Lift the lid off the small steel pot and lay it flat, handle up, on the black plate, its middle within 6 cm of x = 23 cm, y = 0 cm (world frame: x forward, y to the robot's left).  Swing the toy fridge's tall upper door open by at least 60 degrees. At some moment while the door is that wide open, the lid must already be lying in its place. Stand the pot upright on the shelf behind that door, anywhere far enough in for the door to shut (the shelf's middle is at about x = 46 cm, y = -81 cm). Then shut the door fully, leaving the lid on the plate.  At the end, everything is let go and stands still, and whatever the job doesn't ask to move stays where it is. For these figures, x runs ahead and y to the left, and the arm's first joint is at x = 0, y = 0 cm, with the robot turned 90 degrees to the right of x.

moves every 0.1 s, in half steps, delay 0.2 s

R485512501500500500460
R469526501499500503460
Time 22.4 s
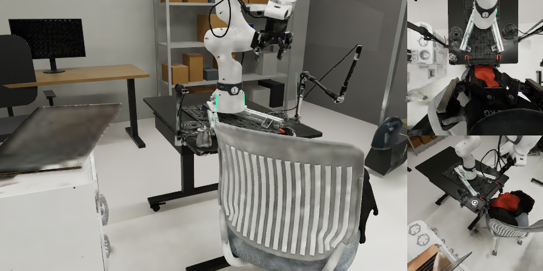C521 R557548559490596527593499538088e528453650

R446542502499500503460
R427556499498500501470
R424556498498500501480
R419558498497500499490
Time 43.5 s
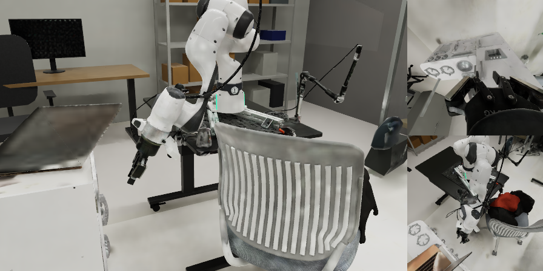C521 R435645508452588493518502402044e518509571

R432570480496486509500
R438558474498488508500
R446546468498490505500
R458536464499492503500
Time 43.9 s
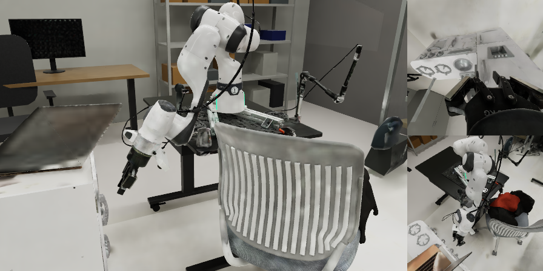C521 R424655509450586489522501402044e512520569

R473528467499494503500
R478526471
R482524475
R485524476
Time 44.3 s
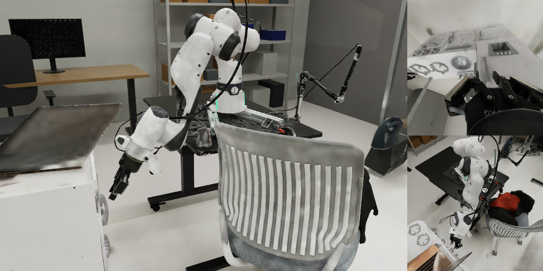C521 R418659507449585488523500403044e507527570

R484524479
R483522482
R483522482
R486522483
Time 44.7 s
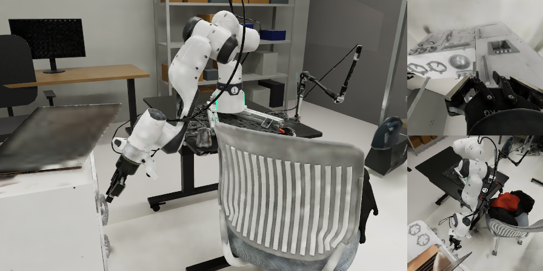C521 R415661505448585487524499403044e505529570

R493520483
R499518485
R502516487
R503514489
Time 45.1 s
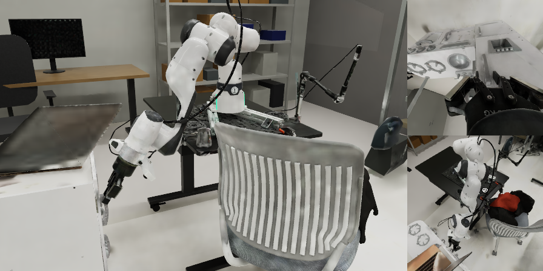C521 R413662505448585486524499403044e503531571

R504512491
R504510491
R502508495
R501504497
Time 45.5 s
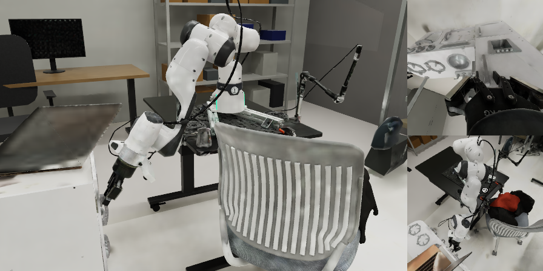C521 R413663504448585487524500403044e503532571

hold
hold
hold
hold
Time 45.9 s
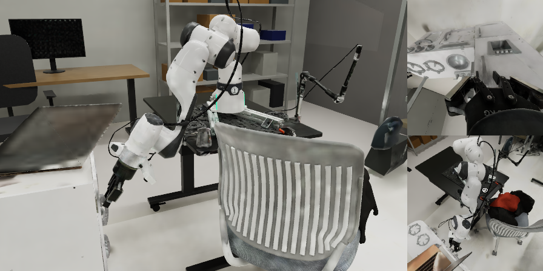C521 R413664503448585487525501403044e503534571

hold
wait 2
R498498501500500500460
R498498501500500500460
R500498500500500500460
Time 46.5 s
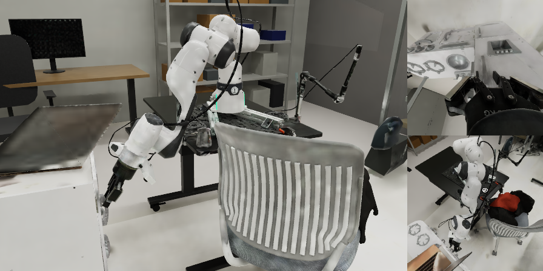C521 R413664503448585487525501403043e503534571

R500498500500500500470
R500498500500500500480
R503498496498498501487
R503498496498498501487
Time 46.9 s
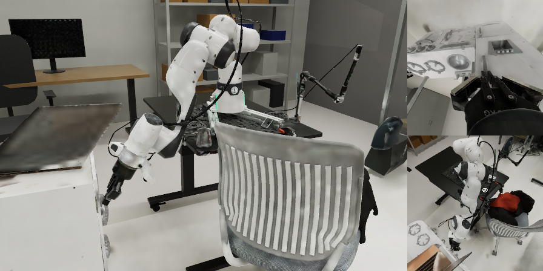C521 R413664504448585488525501403014e503534571

R503498496498498501486
R503498496
R503498496
R503498496
R503498496
R521498500499506498490
R538498502500512496490
R566498505500522491490
R591498505501530488490
R610498502501538486490
R617498498503538485490
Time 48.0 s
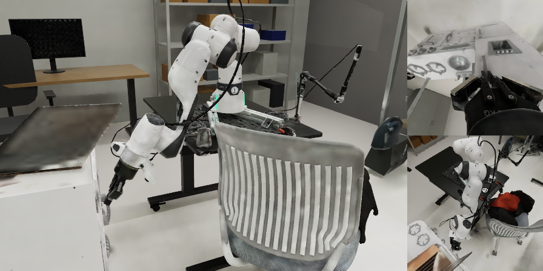C521 R416664504449585489521500402014e505533570

R596498494501530486490
R585498489501526488490
R570498487498522488490
R565498486498522488490
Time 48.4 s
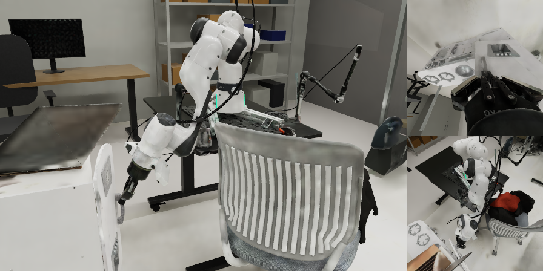C521 R428664505452588498506501400013e513529568

R560498486499520489490
R550498487500516491490
R543498488498514492490
R539498488498512492490
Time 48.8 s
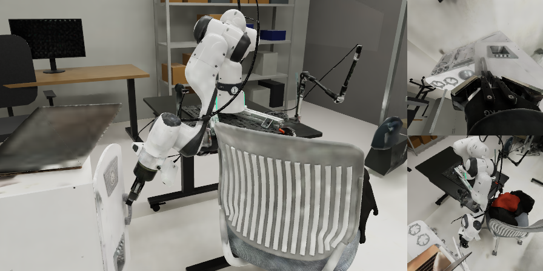C521 R435664504455589502497501400013e516528567

R536498487500512491490
R536498487500512491490
R538498486500512491490
R536498487501512493490
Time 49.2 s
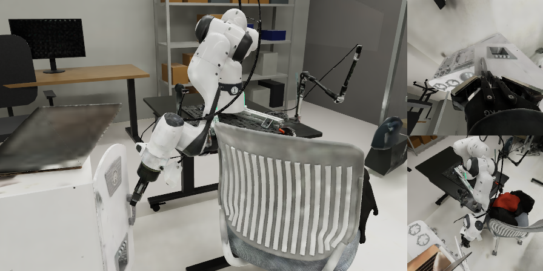C521 R438664503456590503494500400013e518527567

R528498489501510493490
R525498491502508495490
R520498491500506496490
R519498492500506496490
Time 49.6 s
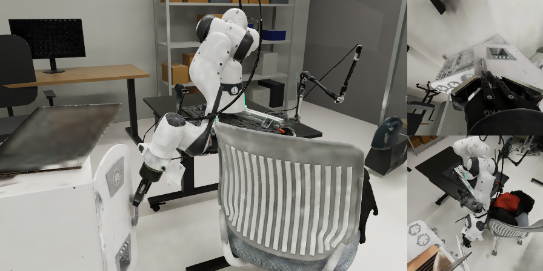C521 R441664502457590504490500400013e518527567

R519498492500506496490
R519498492500506496490
R517498493500504496490
R512498493
